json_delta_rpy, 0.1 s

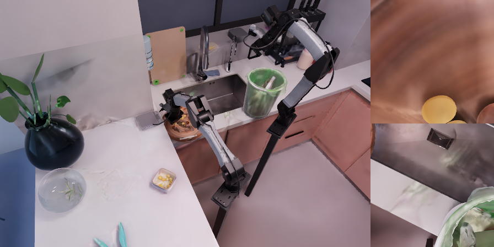R 275 -290 317, 47 0 -88, 0 -100 0, 98. L 532 72 -103, 20 -4 -98, -6 -100 2, 27. Camera -139 727 969, 43 -49 -76, -75 -66 0

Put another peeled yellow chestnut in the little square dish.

{"left": {"position": {"x": 1.1, "y": -0.5, "z": -2.6}}}
